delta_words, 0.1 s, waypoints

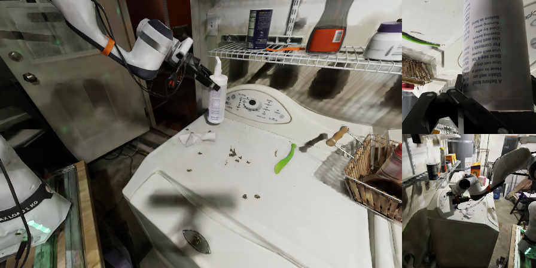R 60 247 660, 79 61 -5, 5 2 100, 75. Camera 444, -2 60 80, 100 4 0

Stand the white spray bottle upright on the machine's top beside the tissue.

R right 5 down 12 ccw 1 tipright 1 close 40
